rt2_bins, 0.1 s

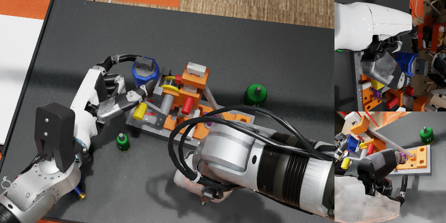R 312 -100 130, 73 -24 -63, -59 23 -77, 27, tips 10 83 183, 0 126 182, -11 82 116, -28 85 117, -46 87 119. L 417 54 176, 57 -82 7, -80 -54 26, 52, tips 6 -69 187, -4 -138 182, -16 -84 118, -33 -83 117, -51 -87 118. Camera 93 -33 765, 40 6 -91, 14 -99 0

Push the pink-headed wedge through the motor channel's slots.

0 128 128 128 128 128 128 162 128 128 128 128 128 128 128 128 128 128 128 128 128 128 128 127 131 132 128 128 128 103 128 128 128 128 128 128 128 128 128 128 128 128 128 128 128
